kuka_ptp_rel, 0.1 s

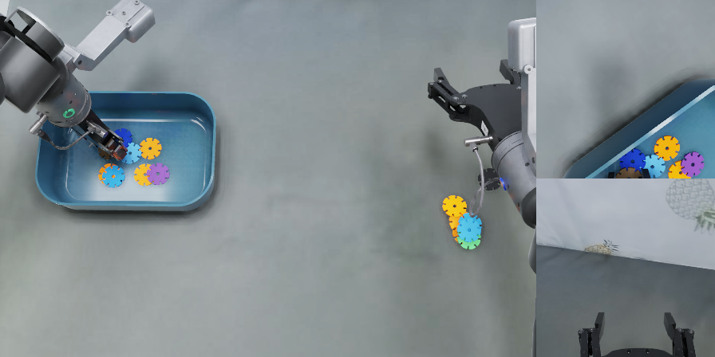R joints -8 11 2 -126 10 61 5, 469 -208 176, 82 14 -56, 16 -99 -1, 70. L joints -91 43 129 -82 -102 52 0, 423 260 17, -3 -6 -100, -55 -84 6, 33. Camera 147 -3 864, 27 4 -96, 4 -100 -3

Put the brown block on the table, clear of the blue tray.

L: PTP_REL {A1 -0.07, A2 0.01, A3 -0.01, A4 -0.06, A5 -0.08, A6 0.08, A7 0.08}
L: GRIP(25.1)
